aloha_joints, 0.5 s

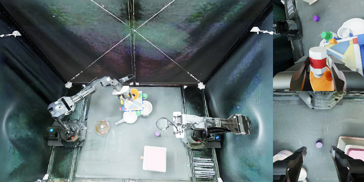R joints -4 -32 28 1 93 -4, 10 -281 234, 0 0 -100, -100 -1 0, 49. L joints 40 12 -6 -43 71 -24, 191 22 247, -34 -62 -71, 15 71 -69, 34. Camera -188 -37 1241, 41 1 -91, 1 -100 -1
[0.707, 0.209, -0.103, -0.758, 1.234, -0.417, 0.58, -0.069, -0.561, 0.491, 0.011, 1.623, -0.071, 0.83]

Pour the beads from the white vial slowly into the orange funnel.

[0.739, 0.278, -0.209, -0.819, 1.370, -0.500, 0.34, -0.077, -0.554, 0.483, 0.012, 1.624, -0.062, 0.85]
